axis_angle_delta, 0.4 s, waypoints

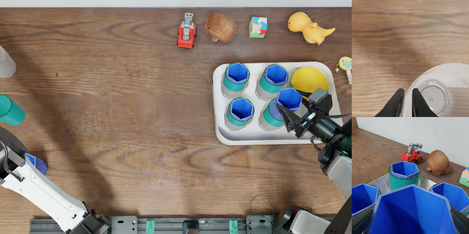R 328 -256 177, 75 63 -19, 64 -77 2, 60. L 464 593 183, 67 -3 -74, -1 -100 3, 9. Camera 35 51 906, 32 -1 -95, -1 -100 1

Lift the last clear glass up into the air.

right position: -0.7 0.4 -4.2; rotation: 0.46 0.86 -0.21 1.7; gripper: 4.9
left position: -0.8 -5.8 2.1; rotation: 0.37 -0.06 -0.93 9.0; gripper: 0.0
